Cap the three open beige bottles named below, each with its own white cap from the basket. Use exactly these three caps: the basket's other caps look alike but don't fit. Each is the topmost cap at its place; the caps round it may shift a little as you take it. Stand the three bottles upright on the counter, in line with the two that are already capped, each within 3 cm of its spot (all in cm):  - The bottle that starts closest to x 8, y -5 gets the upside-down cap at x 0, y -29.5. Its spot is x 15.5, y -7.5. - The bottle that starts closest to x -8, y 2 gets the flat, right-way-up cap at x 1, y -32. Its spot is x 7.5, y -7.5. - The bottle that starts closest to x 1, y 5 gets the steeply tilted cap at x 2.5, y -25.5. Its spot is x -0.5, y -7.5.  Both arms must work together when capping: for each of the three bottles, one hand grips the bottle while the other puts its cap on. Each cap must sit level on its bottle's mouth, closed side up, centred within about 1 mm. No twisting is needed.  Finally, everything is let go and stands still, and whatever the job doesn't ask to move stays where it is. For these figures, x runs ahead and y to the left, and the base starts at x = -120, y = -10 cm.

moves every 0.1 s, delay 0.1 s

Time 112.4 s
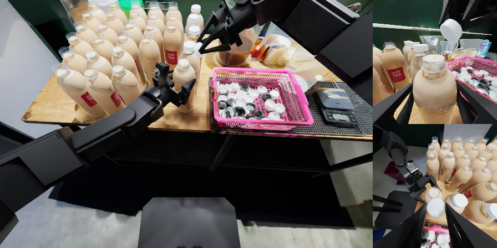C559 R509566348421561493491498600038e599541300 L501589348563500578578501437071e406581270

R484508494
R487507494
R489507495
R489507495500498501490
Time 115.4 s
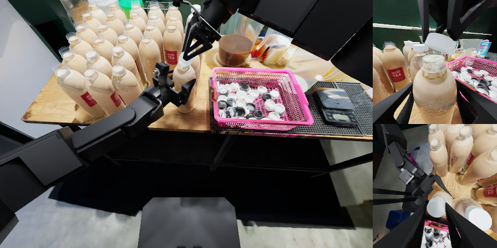C559 R499570345441577476492523597038e585529309 L501589348563500578578501437071e406581270

R503498504
R503497503
R502497502
R502498501
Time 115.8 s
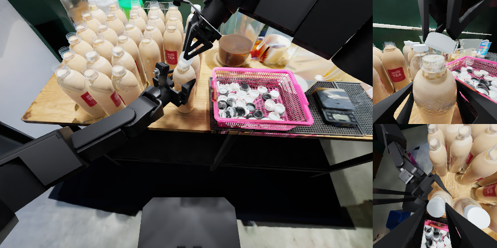C559 R500570345441578477492523597038e585529309 L501589348563500578578501437071e406581270

hold
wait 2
R500503501500500498490
R500505501501500497490
R498506501501500497490
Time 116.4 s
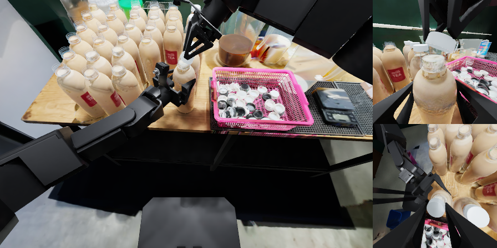C559 R500570345442578477493523597038e585528309 L501589348563500578578501437071e406581270

R496506500500500497490
R494506500500500496490e490489504
R492504500500499495490e488486505
R495502500501499495490
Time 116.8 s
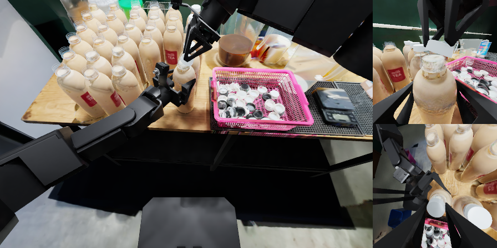C559 R500572346446581477495524597038e584527310 L501589348563500578578501437071e406581270

R494503499
R497504498
R497504498
R497504498
R497504498
R497502498
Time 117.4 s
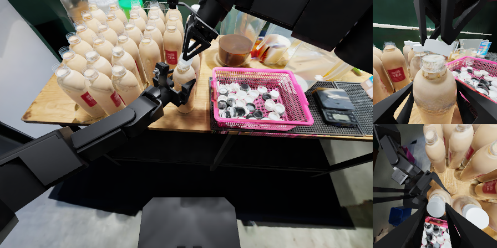C559 R499571346448582477495523597038e582524310 L501589348563500578578501437071e406581270

R498501499
hold
hold
R497501499500500496490
R495502499500500492490
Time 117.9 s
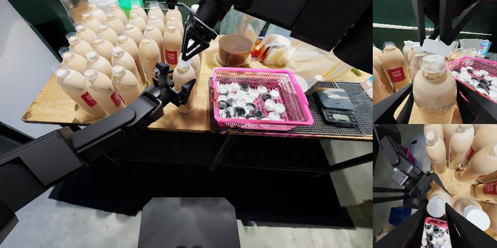C559 R499572346449583477495524597038e581524311 L501589348563500578578501437071e406581270

R494504499500499487490
R494505498499499484490e473475506
R494507498499499484490e470472505
R496509498500499483490
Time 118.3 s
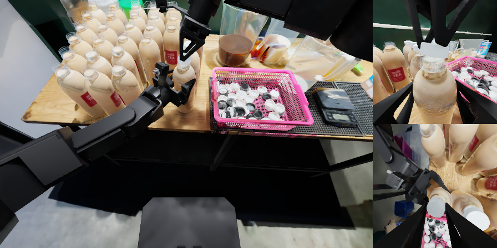C559 R497572346464590477500524597038e575518312 L501589348563500578578501437071e406581270

R498505499500500488490
R499504499499500492490
R500503499499500496490e488487500
R499503499e491488500
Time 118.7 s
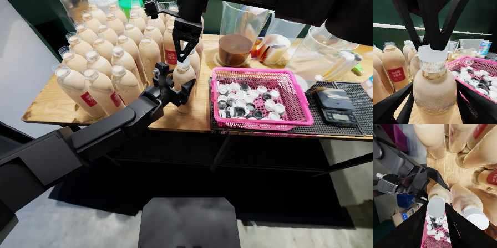C559 R497573346478595477503524597038e567512313 L501589348563500578578501437071e406581270

R500505498
R499502498
R500502499
R500503499
R500503499
R500502499
R499502499
R500502499
R500502499
R500502499
R500502499
R500505499
R501507499500499498490
R501508499499507498490e498491499 L500501501500493500490
